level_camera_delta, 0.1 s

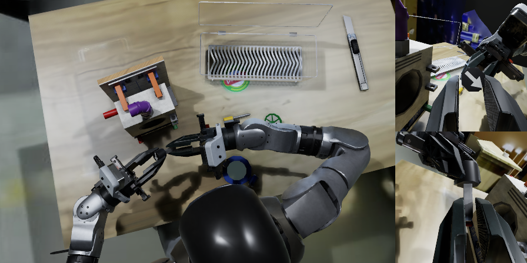R -53 790 97, -98 10 -16, -19 -43 88, 9. L -81 772 82, 77 -7 64, 62 -19 -76, 20. Camera 931, 0 99 17, 100 0 0

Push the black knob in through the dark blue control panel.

R500500500500500500510 L500500499500500500480
